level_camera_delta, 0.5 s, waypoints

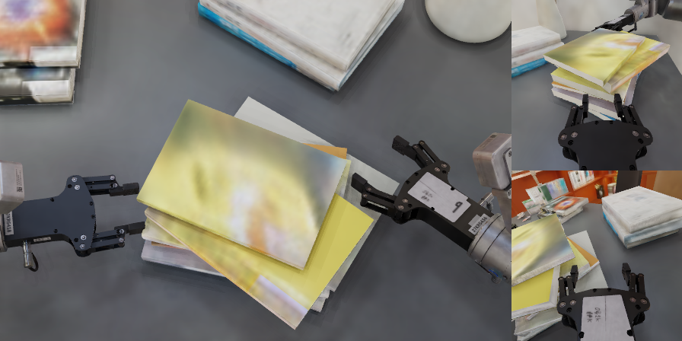R 150 715 285, -71 22 67, 71 18 68, 70. L -148 720 233, 96 19 21, 21 -1 -98, 41. Camera 801, 0 93 36, 100 0 0

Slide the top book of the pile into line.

R497479484502501499500 L491497502500501500528
